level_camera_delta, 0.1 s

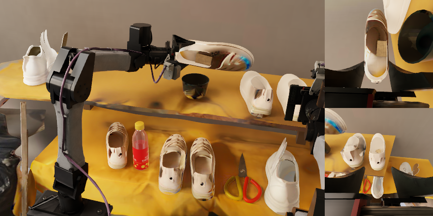R 404 495 815, 16 13 98, 99 1 -16, 86. L 96 437 1075, 99 8 9, -8 100 2, 67. Camera 827, 0 52 85, 100 0 0

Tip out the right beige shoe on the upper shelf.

R500500500500500500501 L499486498504501498459
